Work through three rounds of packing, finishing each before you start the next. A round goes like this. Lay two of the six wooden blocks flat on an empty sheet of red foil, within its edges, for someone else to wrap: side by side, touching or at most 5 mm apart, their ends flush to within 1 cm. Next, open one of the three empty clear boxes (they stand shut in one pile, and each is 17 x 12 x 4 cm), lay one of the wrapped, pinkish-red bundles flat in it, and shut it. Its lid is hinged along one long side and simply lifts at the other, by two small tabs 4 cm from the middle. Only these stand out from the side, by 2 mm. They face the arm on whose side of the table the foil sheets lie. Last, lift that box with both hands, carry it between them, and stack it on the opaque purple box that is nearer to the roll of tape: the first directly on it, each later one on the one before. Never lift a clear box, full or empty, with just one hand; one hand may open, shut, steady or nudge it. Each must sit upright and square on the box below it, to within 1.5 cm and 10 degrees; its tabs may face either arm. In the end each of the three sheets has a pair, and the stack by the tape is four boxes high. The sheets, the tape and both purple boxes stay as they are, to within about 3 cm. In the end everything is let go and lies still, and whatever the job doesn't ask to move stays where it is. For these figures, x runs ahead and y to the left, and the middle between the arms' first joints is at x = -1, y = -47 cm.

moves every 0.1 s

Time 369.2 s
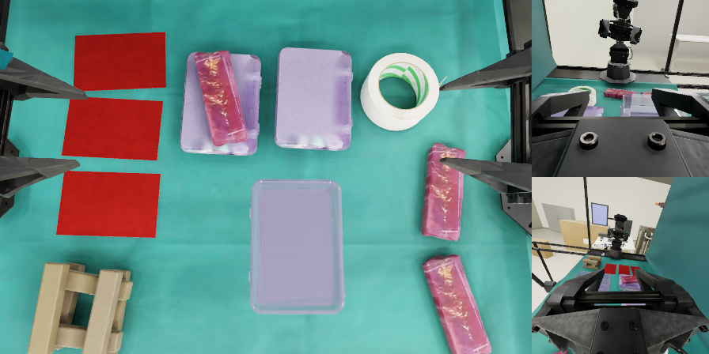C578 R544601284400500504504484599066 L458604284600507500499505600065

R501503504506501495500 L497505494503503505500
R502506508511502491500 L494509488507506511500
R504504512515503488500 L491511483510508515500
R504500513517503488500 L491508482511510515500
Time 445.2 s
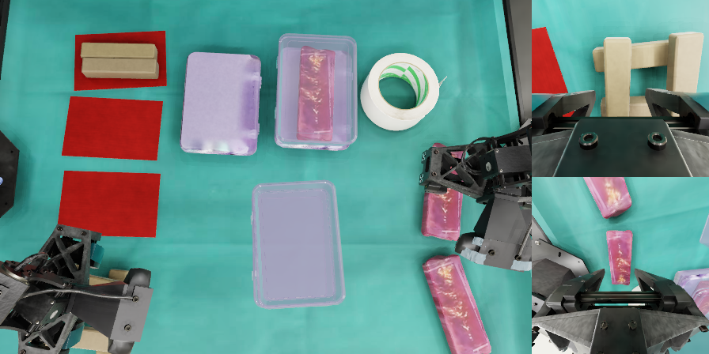C578 R574662280500600501402500518064 L442662245500600501520500598052

L497512503501500501463
L497507503500499501463
L497503503500499501476
L497502502500500501490
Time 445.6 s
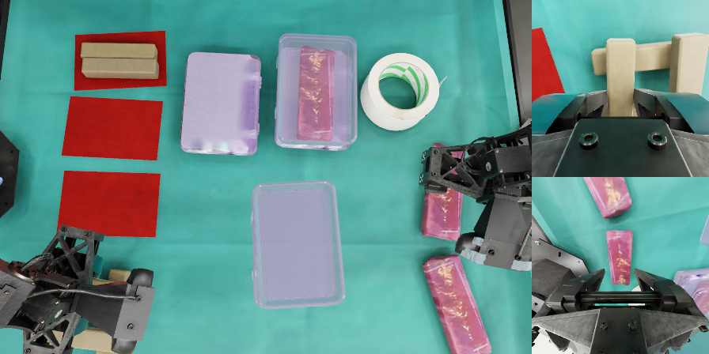C578 R574662280500600501402500518064 L442664245500600501520499598025

L497503503500500501490
L497503503500500501490
L496490505
L497476506
L498466519
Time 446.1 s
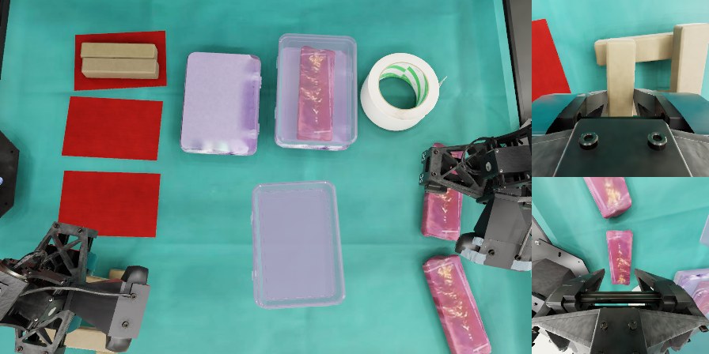C578 R574662280500600501402500518064 L440661247497600502521499598025

L503461528
L506472537
L505485540499498498490
L503495541
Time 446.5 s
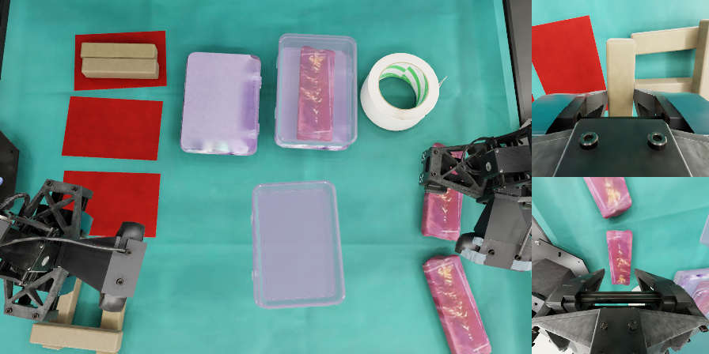C578 R574662280500600501402500518064 L441653259498600501520500598025

L501499542500497500490
L501500544500496500490
L500501542500496500490
L500500542500495499490
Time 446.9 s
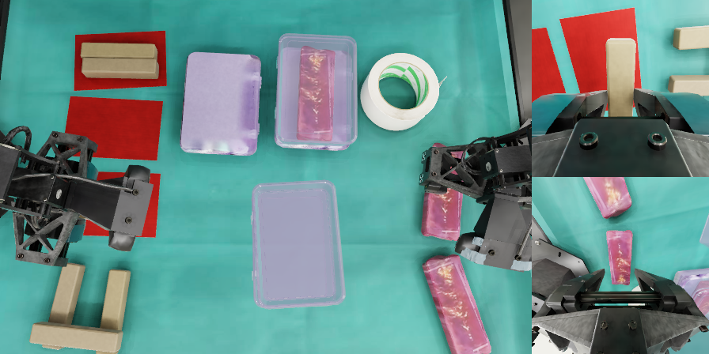C578 R574662280500600501402500518064 L441653273498600501517500599025

L500500542500495499490
L500500542500495499490
L500501542500495499490
L500501542500495499490
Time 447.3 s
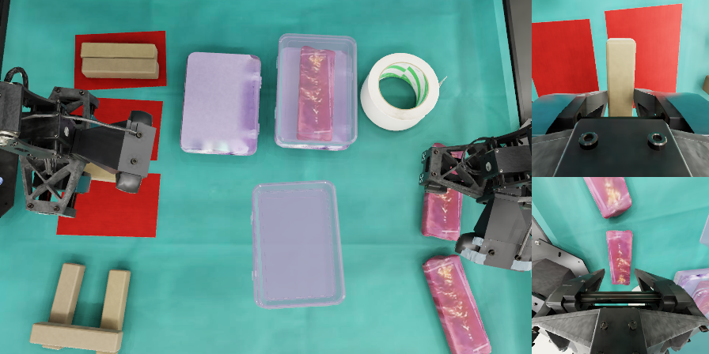C578 R574662280500600501402500518064 L442654288499600500511500599025

L500501542500495499490
L501506541500496500490
L501512540500496500490
L503511535
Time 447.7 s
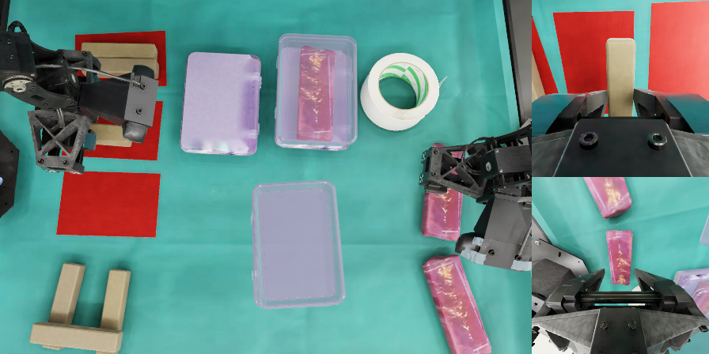C578 R574662280500600501402500518064 L441657301498600500507500600025

L504514525
L505517517
L504518512
L501517509
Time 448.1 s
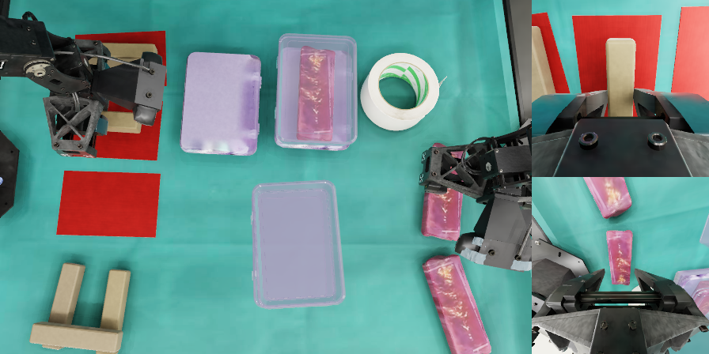C578 R574662280500600501402500518064 L443663307499600501506499600025

L499513506
L498512504
L499510502
L499509503
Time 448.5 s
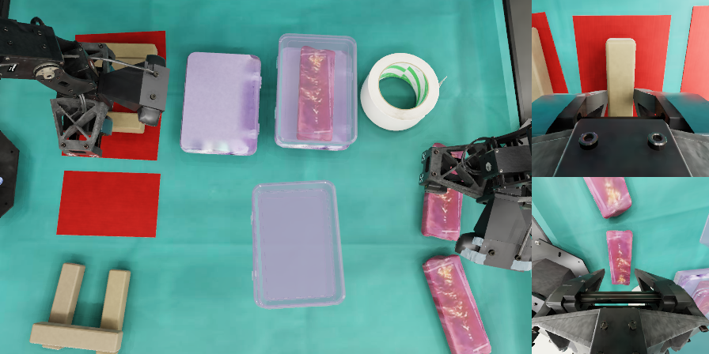C578 R574662280500600501402500518064 L443667308499600501506499600025

L499509502
L498509502
L498509502
L499505502
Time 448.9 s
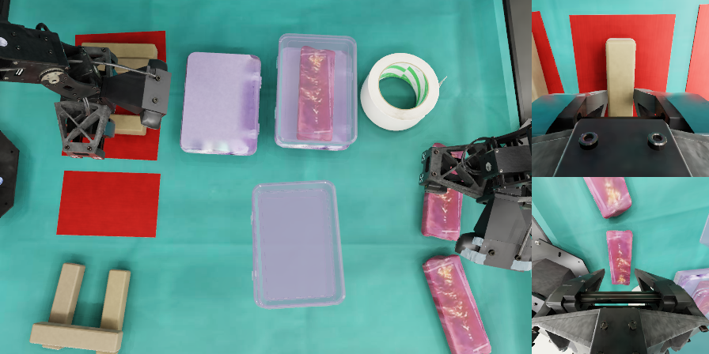C578 R574662280500600501402500518064 L443669308499600501506499600025

L498503502
L498501501
L498502502
L499501502
L498502501
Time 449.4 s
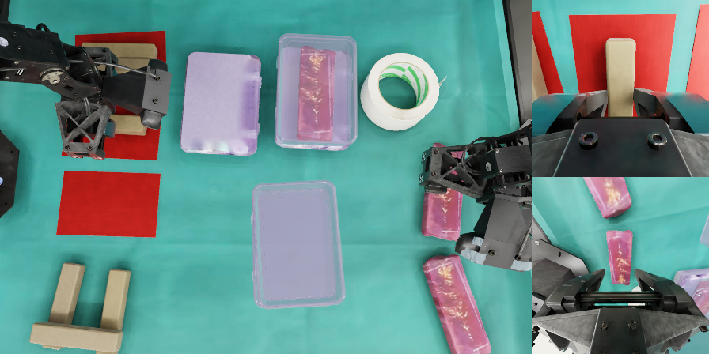C578 R574662280500600501402500518064 L443669308499600501506499600025

L498501502
L498501502
L499501501
hold
L499501501
L499501501
L498502501
hold
L499501501500499500514
L499501501500499500512
